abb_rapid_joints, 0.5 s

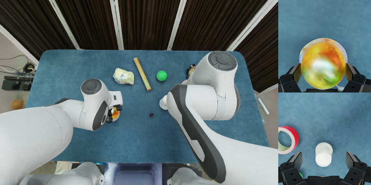R joints -4 -28 11 -156 6 129 83, 366 -208 226, 1 -2 -100, -81 58 -2, 73. L joints 2 -8 -18 -166 -9 157 21, 325 162 76, -3 -1 -100, -96 -27 4, 73. Camera 141 -8 871, 36 2 -93, 6 -100 0
T_ROB_R: MoveAbsJ [-4.4,-28.0,11.5,-156.4,5.7,129.4,83.2], vmax, fine, tool0;
T_ROB_R: g_MoveTo 73.4;
T_ROB_L: MoveAbsJ [1.6,-7.7,-18.3,-166.2,-9.4,157.1,21.4], vmax, fine, tool0;
T_ROB_L: g_MoveTo 73.2;

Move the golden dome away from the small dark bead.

T_ROB_R: MoveAbsJ [-7.8,-15.4,18.7,-154.8,7.2,140.0,107.1], vmax, fine, tool0;
T_ROB_R: g_MoveTo 73.0;
T_ROB_L: MoveAbsJ [8.2,-2.1,-14.2,-168.7,-1.5,166.7,26.4], vmax, fine, tool0;
T_ROB_L: g_MoveTo 55.0;
